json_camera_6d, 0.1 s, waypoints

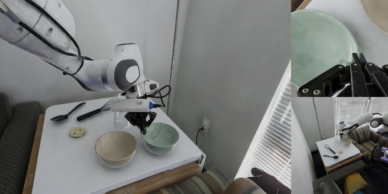R -9 140 669, 16 91 39, -94 2 34, 5. Camera 498, 5 -89 -46
{"arm": {"position": [-0.009, 0.140, 0.669], "rotation": [-0.294, 0.421, -0.858, -0.942, 0.025, 0.335], "gripper": 0.005}}

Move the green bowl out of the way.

{"arm": {"position": [-0.008, 0.140, 0.669], "rotation": [-0.302, 0.413, -0.859, -0.939, 0.026, 0.342], "gripper": 0.000}}
